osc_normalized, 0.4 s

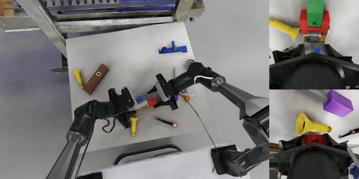R 305 -34 22, -15 69 -70, -98 -20 1, 50. L 285 74 60, 12 -57 -82, 97 24 -3, 44. Camera 161 84 750, 27 -6 -96, -19 -98 1

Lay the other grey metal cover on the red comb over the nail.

[-0.006, 0.006, -0.007, 0.000, 0.000, 0.000, 0.82, 0.016, 0.023, 0.009, -0.001, -0.012, 0.022, 1.00]
